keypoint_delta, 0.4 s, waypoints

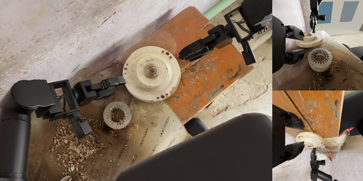R 166 828 310, -75 57 -32, -52 -82 -23, 53. L -58 830 212, 75 57 33, -52 82 -24, 42. Camera 883, 0 97 23, 100 0 0

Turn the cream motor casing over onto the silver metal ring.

R501502501505505502499498499 L501501501501496501497504499
